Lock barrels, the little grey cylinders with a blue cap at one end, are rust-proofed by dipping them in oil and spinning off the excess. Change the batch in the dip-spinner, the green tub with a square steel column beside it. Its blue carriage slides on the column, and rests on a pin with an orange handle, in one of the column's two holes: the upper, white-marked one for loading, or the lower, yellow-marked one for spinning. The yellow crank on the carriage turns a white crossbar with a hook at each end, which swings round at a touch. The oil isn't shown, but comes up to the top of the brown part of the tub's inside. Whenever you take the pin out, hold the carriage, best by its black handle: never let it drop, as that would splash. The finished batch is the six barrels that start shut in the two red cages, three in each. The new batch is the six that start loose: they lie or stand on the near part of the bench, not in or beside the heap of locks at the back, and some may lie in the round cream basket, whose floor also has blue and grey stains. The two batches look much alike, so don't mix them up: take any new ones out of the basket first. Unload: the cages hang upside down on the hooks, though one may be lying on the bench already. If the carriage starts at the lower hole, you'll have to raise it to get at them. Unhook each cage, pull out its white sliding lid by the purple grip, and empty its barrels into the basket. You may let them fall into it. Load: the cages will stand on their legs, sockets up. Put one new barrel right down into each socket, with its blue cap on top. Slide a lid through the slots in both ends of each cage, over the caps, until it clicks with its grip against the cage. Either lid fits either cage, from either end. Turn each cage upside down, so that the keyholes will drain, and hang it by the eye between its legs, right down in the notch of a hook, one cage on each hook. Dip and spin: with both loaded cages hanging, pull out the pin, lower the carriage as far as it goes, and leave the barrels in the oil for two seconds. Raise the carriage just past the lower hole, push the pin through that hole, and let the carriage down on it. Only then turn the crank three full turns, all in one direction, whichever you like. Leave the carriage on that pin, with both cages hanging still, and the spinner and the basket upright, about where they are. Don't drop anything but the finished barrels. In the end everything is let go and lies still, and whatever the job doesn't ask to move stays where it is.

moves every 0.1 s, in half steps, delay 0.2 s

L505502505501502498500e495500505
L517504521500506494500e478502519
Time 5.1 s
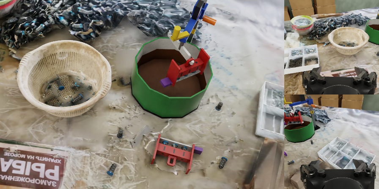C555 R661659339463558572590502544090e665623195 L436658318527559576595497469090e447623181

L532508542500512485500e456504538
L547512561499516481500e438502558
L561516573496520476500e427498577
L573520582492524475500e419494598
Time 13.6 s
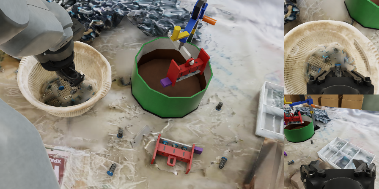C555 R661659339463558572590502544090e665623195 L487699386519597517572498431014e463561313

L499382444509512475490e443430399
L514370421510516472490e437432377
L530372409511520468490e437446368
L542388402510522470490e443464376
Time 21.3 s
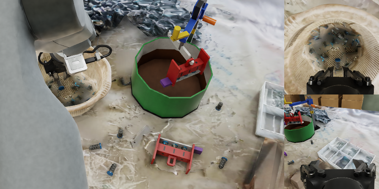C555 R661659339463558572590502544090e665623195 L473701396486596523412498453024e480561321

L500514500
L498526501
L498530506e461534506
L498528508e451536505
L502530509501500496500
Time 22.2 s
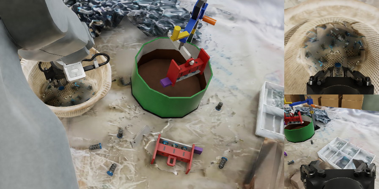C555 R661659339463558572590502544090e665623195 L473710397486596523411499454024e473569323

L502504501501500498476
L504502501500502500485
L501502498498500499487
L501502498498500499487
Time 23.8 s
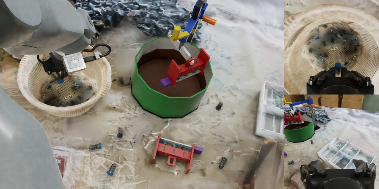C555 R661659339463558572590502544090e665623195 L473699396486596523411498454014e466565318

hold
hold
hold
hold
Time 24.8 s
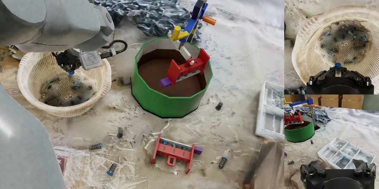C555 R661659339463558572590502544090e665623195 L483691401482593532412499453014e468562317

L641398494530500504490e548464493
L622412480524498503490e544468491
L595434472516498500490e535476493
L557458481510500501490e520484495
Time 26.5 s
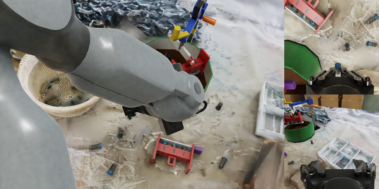C555 R661659339463558572590502544090e665623195 L523695364481592535411500454014e472569322

L505508483
hold
hold
hold
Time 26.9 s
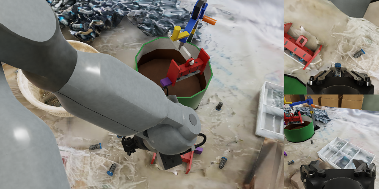C555 R661659339463558572590502544090e665623195 L525703348485595526410498456014e468578324

L502512501
L502524501498500499490
L498530499
L499528502498498499490
L500524500e490532506
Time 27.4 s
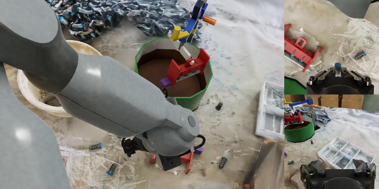C555 R661659339463558572590502544090e665623195 L525706348486595526410498456014e468580325

L499518502e489530503
L500514500
L501506502500498500514
L499502502500498500511
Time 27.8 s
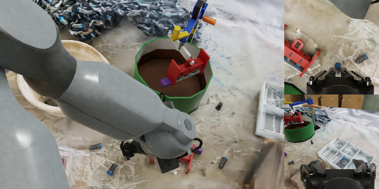C555 R661659339463558572590502544090e665623195 L525711347486596525410498456014e467585326

L499500502500500500509
hold
hold
hold
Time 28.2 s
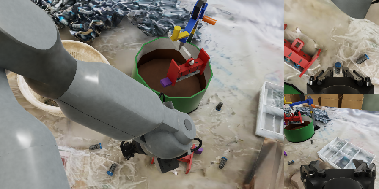C555 R661659339463558572590502544090e665623195 L525711348486596525411498455024e467585326

hold
L500488500
L502476501
L502468499
L503468497e482492489
L503470497e482494491
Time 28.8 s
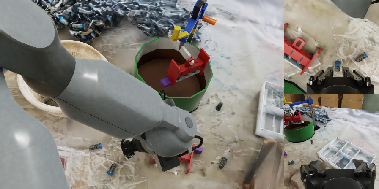C555 R661659339463558572590502544090e665623195 L525708348485596525411498455024e466584326

L505470497
L503478497
L502488499
hold
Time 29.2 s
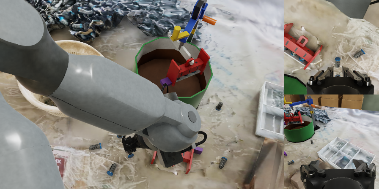C555 R661659339463558572590502544090e665623195 L525702348485596525411498455024e464582324

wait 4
R503500505501500498500e505494504
R507498519501498490500e518480511
R513496541503494480500e536458527
R511494563506488471500e554438544
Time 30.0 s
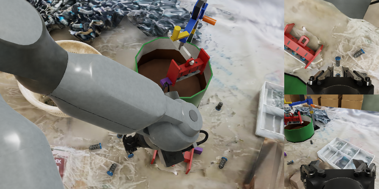C555 R661659340464559573590501544090e666621196 L525702347486596525411498455024e464581324

R499494585510484465500e567424566
R477492606512480464500e573418587
R443496621515474469500e577418613
R405502631522470475500e572426636
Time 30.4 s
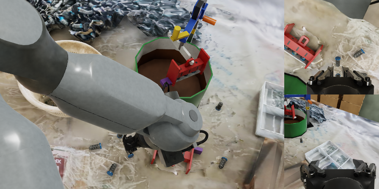C555 R664656354472560575585478549090e676610206 L525702347486596525411498455024e464581324

R366514631523468486500e565444655
R328526618523466498500e555468669
R299532602524466511500e541496675
R286542575521472522500e527526673
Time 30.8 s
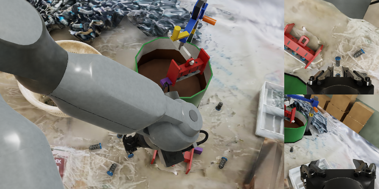C555 R646654381467550580570456556090e689598231 L525702347486596525411498455024e464581324

R287544549518478534500e511554663
R298544525512484545500e497578645
R324540507506494552500e485596622
R352538496502500552500e475604599
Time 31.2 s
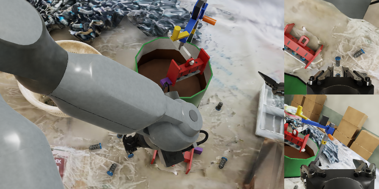C555 R607657396447527581569458559090e693603262 L525702347486596525411498455024e464581324

R384542484496506551500e470610571
R416544481492510545500e468602547
R438536483491510539500e471586531
R460530487492510529500e476566518
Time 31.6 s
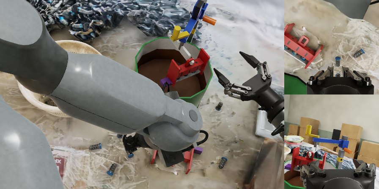C555 R582662397444505583581483556090e689621280 L525702347486596525411498455024e464581324

R477520492495506517500e485540508
R489508495498502508500e493516502
hold
hold
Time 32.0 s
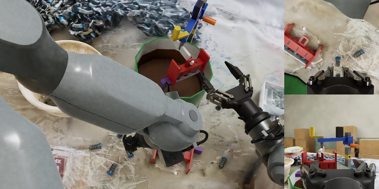C555 R575667395449499586586500551090e685633284 L525702347486596525411498455024e464581324

hold
hold
R495498511500500500460
R488498520500500500460
R487492523502500501460
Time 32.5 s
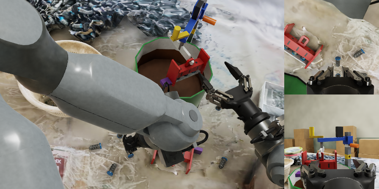C555 R575667395449499586586500551086e685634284 L525702347486596525411498455024e464581324

R485494525502498501460
R484496527500498500471
R484496529500500500483
R482494528502500501495
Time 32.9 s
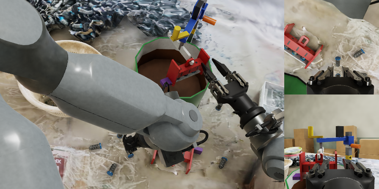C555 R572667399449499586586500551031e683636286 L525702347486596525411498455024e464581324

R482496528
R489496518
R493496509
R494498507
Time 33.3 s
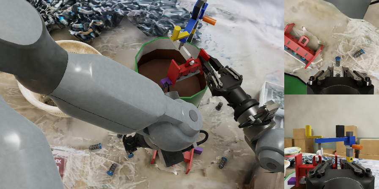C555 R569667404449499586586500551021e680639290 L525701347486596525411498455024e464581324

R496498507500500500479
R497496503500500500479
R499498502500500500488
hold
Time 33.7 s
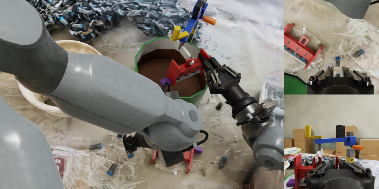C555 R569666405449498586586500551009e680640291 L525701347486596525411498455024e464581324

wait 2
R500494500
R500490500
R500486500
R500484500
R500486500
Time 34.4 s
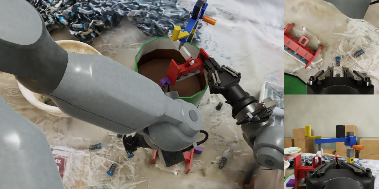C555 R568666405449499586586500551005e680640291 L525701347486596525411498455024e464581324

R500490500
R505492497
R507494491
R510494488
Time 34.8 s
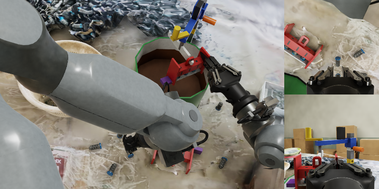C555 R568665405449499586586500551005e680639290 L525701347486596525411498455024e464581324

R508498486
R508498486
R509498484
R511490482
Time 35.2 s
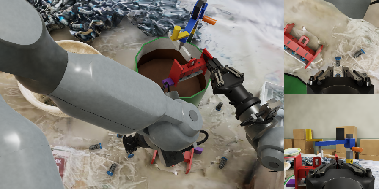C555 R570664403449499586586500551005e681638289 L525701347486596525411498455024e464581324

R512482480
R512478480
R512476480
R514476481
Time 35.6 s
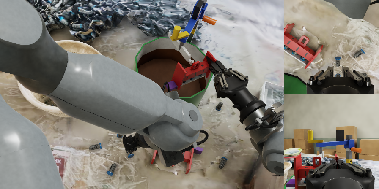C555 R572663400449499586586500551005e683635287 L525701347486596525411498455024e464581324

R514474481
R510480486
R506488493
R502494499
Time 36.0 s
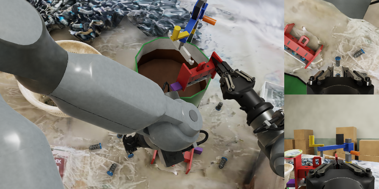C555 R574659396449499586586500551005e686631284 L525701347486596525411498455024e464581324

R502496501
hold
hold
hold
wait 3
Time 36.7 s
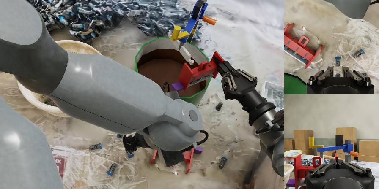C555 R574658396449499586586500551005e686630284 L525701347486596525411498455024e464581324

hold
L491500502500498500500e495496496
L465498505498490501500e483484487
L428494511496480501500e469466471
L396488517496470501500e453450454
L371480516496460499500e442442438
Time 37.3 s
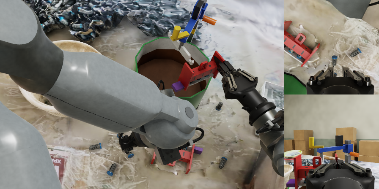C555 R574658396449499586586500551005e686630284 L521701347484596523413497451024e461578321

L362474511496452493500e433436419
L359468506498442485500e428436401
L365464502501434475500e424442385
L380462498503430466500e423454373
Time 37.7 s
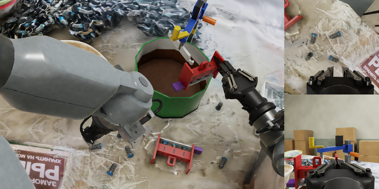C555 R574658396449499586586500551005e686630284 L496697348484598513431498427024e449568307

L402460500509426459500e426472363
L425458508514424450500e429492360
L446458516518424443500e435510360
L458458532523424440500e441530367
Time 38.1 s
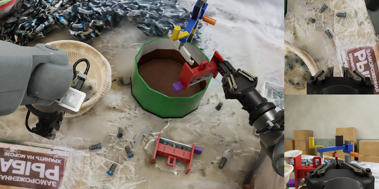C555 R574658396449499586586500551005e686630284 L476690347506599513478514403024e434560282

L470458541524426436500e448548380
L475458547524430436500e455562392
L477460552521436439500e463572411
L482464551520444443500e470576429
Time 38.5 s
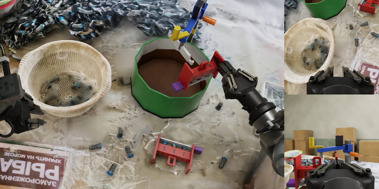C555 R574658396449499586586500551005e686630284 L471681354536585539540524411024e422567257

L482470549516450449500e478572446
L484480541512458456500e484566462
L488486536510468465500e488556476
L491492526505476474500e492542485
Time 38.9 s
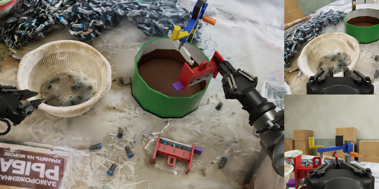C555 R574658396449499586586500551005e686630284 L469674364545561565577510437024e416581243

L492496514502486484500e496524493
L494498507502494494500e499508498
L495502503
hold
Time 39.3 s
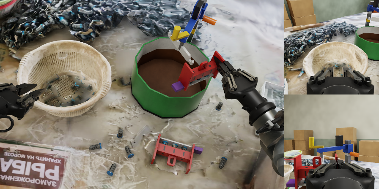C555 R574658396449499586586500551005e686630284 L468672369544551574586498449024e415589240

hold
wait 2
R463510475490498522496e490518514
R401532429466496557496e467548543
R378546410458494563496e458556553
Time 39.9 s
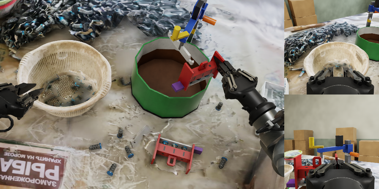C555 R574658395449498586586503551005e686631284 L467673369544551574587498450024e415589240

R419524442476494533496e472534534
R473506484494496507496
hold
hold
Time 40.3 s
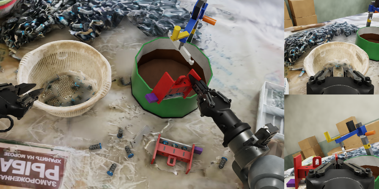C555 R558663384448499585579538549005e681638291 L467673369544551574587498450024e415589240

hold
hold
R488502505502498501496e493508509
R457502519507492498496e477524525
R415502537512484493496e455542550
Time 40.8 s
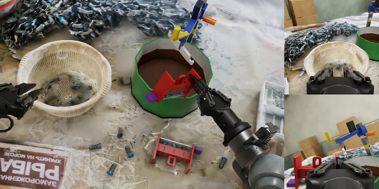C555 R558663384447499585578538549005e680638292 L467673369544551574587498450024e415589240

R374500550517476490496e430554572
R339494557522470489496e407558588
R314492558522468487496e385552599
R299488552521468485496e370540603
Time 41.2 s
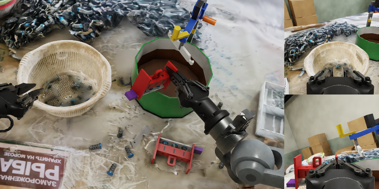C555 R540665391436496577573528562005e670645301 L467673369544551574587498450024e415589240

R296482539519466483496e363526597
R306476525517468484496e364512585
R333474518514474487496e377500570
R367478507511480491496e401494551
